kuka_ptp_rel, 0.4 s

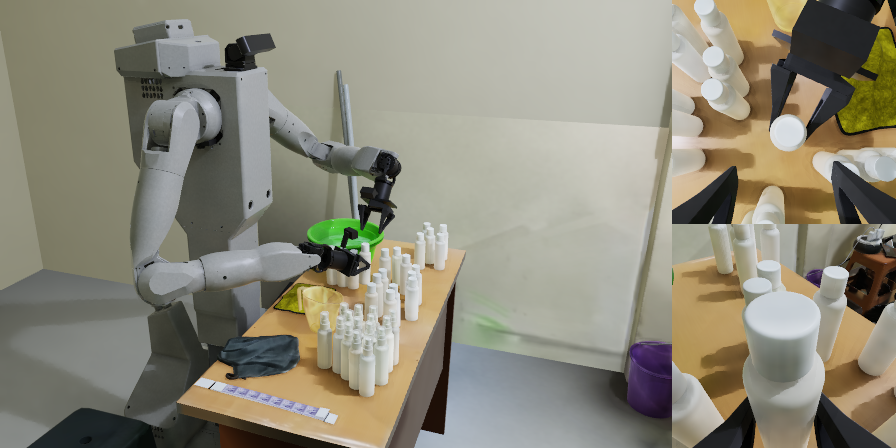R joints 0 -29 41 110 -17 -21 11, 451 73 115, 53 76 -36, 82 -57 0, 35. L joints 27 49 -39 -112 0 32 78, 464 112 223, -9 -56 -82, -99 16 -1, 58. Camera 973 -1588 884, -33 88 -34, 94 35 0

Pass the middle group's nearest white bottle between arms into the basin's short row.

R: PTP_REL {A1 -0.08, A2 0.02, A3 0.06, A4 -0.08, A5 -0.03, A6 0.02, A7 -0.02}
R: GRIP(22.6)
L: PTP_REL {A1 -0.36, A2 0.09, A3 0.10, A4 -0.13, A5 0.06, A6 -0.10, A7 -0.56}
L: GRIP(59.4)
